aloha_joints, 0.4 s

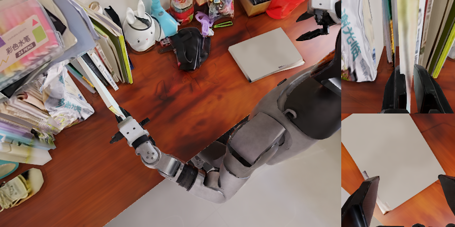R joints 28 -63 -47 -24 14 42 77, 170 -311 138, 39 28 -88, 70 -70 9, 67. L joints 9 28 32 -7 -32 6 -26, 285 324 125, 100 0 -6, 0 -100 1, 9. Camera 34 315 701, 25 -18 -95, -59 -81 0
[0.161, 0.480, 0.557, -0.124, -0.554, 0.106, -0.446, 0.12, 0.495, -1.097, -0.823, -0.416, 0.242, 0.737, 1.340, 0.82]

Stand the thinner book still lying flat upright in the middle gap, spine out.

[0.040, 0.502, 0.514, -0.014, -0.516, 0.095, -0.418, 0.00, 0.536, -1.227, -0.727, -0.302, 0.228, 0.580, 1.293, 0.81]
